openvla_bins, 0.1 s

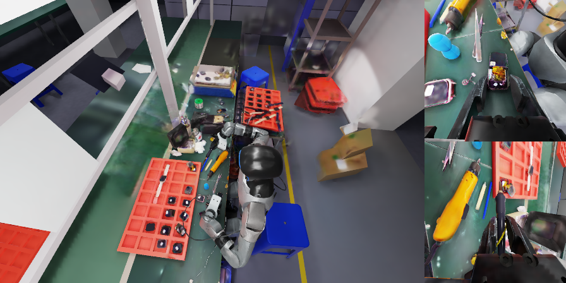R -1 42 1012, -57 69 45, -82 -42 -39, 14. L 27 345 940, 31 -18 93, 91 34 -24, 36. Camera 974, 0 -58 -81

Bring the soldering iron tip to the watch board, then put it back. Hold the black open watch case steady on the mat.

131 148 116 123 113 110 0 128 128 128 128 128 128 82
